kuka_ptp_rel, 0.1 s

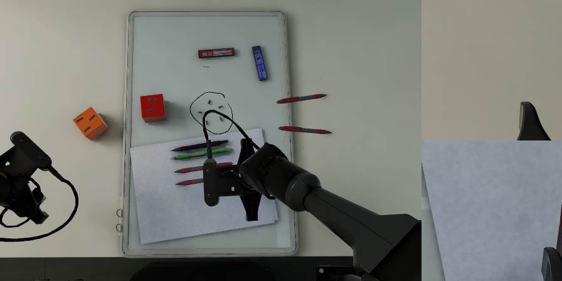R joints 42 107 -53 2 38 -53, 229 -97 66, 1 6 -100, 100 1 1, 9. L joints 9 85 -40 -5 50 54, 223 324 124, -1 -1 -100, -69 -73 1, 40. Camera 164 -17 865, 19 -2 -98, -4 -100 1

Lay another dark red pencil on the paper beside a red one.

R: PTP_REL {A1 2.13, A2 1.38, A3 -2.00, A4 -0.37, A5 0.94, A6 1.59}
R: GRIP(0.0)
L: GRIP(39.7)
